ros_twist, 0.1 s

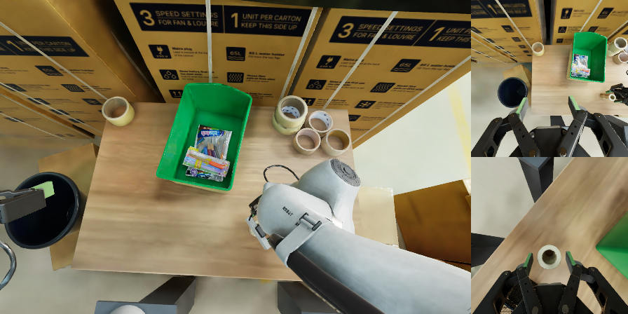R 307 -71 72, -31 39 -87, 78 63 1, 72. L 350 366 400, 49 1 -87, 3 -100 0, 86. Camera 293 -1 796, 31 1 -95, 5 -100 0

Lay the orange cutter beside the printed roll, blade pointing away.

right_twist: {linear: {x: 0.000, y: 0.000, z: 0.000}, angular: {x: -0.01, y: 0.09, z: -0.01}}
right_gripper: {position: 0.072}
left_twist: {linear: {x: 0.000, y: 0.000, z: 0.000}, angular: {x: 0.00, y: 0.00, z: 0.00}}
left_gripper: {position: 0.086}
